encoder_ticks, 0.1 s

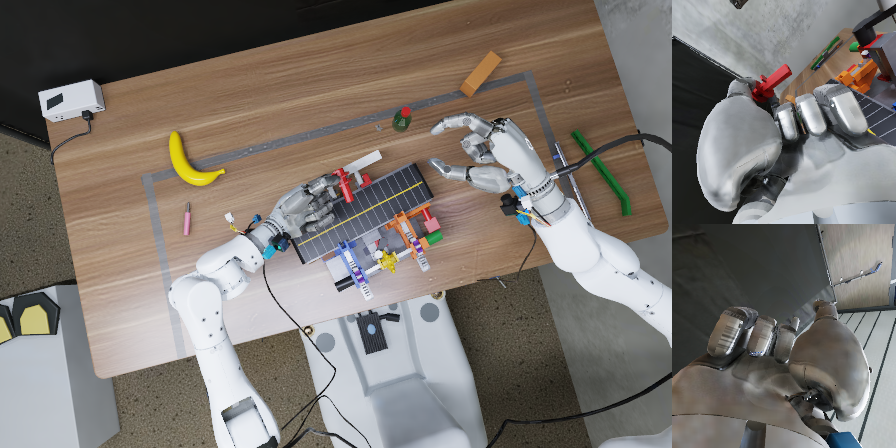R joints -53 -66 -10 -130 23 -2 -18, 545 -105 456, 39 87 -31, -90 28 -33, 34, tips -64 -142 230, -61 -185 230, -28 -145 132, -7 -147 129, 13 -153 122. L joints 33 22 1 -89 -75 75 -3, 575 37 274, -4 -90 43, 17 -43 -89, 26, tips -66 150 217, -68 189 220, -33 152 123, -12 154 120, 8 159 113. Camera 404 98 1133, 10 -3 -99, -28 -96 0
1441,1292,1939,564,2313,2028,1847,34,-64,-142,230,-61,-185,230,-28,-145,132,-7,-147,129,13,-153,122,2419,2302,2060,1031,1190,2907,2016,26,-66,150,217,-68,189,220,-33,152,123,-12,154,120,8,159,113

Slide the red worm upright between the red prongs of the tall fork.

1462,1296,1919,574,2271,2044,1849,36,-64,-143,230,-61,-185,230,-28,-145,132,-7,-147,129,13,-153,122,2435,2276,2036,1028,1152,2913,2048,0,-66,150,217,-68,189,220,-33,152,123,-12,154,120,8,159,113
